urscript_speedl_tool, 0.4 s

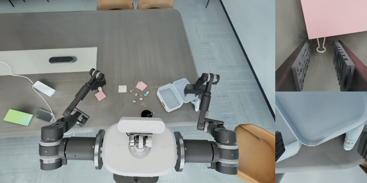R 454 1196 589, 0 100 2, 100 0 -2, 80. L -321 1328 703, 0 100 0, -87 0 -49, 26. Camera 1345, 2 89 46, 100 -2 0

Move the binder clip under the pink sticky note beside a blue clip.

speedl(in_tool([0.000, 0.000, 0.000, 0.00, 0.00, 0.00]), a=5) # right
rq_move(0) # right
speedl(in_tool([0.000, -0.001, 0.010, 0.00, 0.00, -0.03]), a=5) # left
rq_move(255) # left
